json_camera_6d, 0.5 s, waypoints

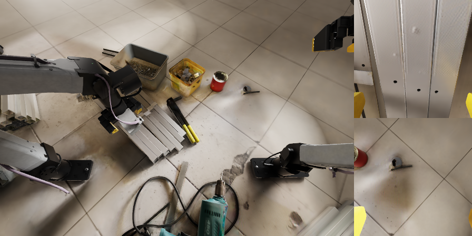R 434 -194 380, 0 -2 100, 100 1 0, 94. L -200 8 548, 0 45 89, -68 65 -33, 94. Camera 552, 2 -47 -88
{"right": {"position": [0.434, -0.194, 0.380], "rotation": [0.014, -1.000, -0.018, 1.000, 0.014, 0.002], "gripper": 0.094}, "left": {"position": [-0.200, 0.008, 0.548], "rotation": [0.735, 0.605, -0.306, -0.679, 0.655, -0.333], "gripper": 0.094}}

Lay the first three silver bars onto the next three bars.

{"right": {"position": [0.434, -0.194, 0.380], "rotation": [0.014, -1.000, -0.019, 1.000, 0.014, 0.002], "gripper": 0.094}, "left": {"position": [-0.196, -0.048, 0.446], "rotation": [0.730, 0.603, -0.320, -0.679, 0.690, -0.249], "gripper": 0.094}}
